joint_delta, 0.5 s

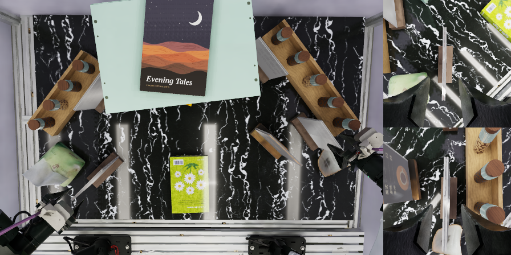R joints -29 104 93 -57 -45 -58, 403 -407 198, 58 50 -64, 63 -78 -4, 41. L joints 24 69 70 -70 45 60, 252 313 234, 53 -54 -65, -70 -71 1, 42. Camera 516 4 1006, -10 -1 -100, 1 -100 1

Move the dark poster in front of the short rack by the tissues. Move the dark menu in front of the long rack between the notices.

R524421532417515515501 L501504512490502500499
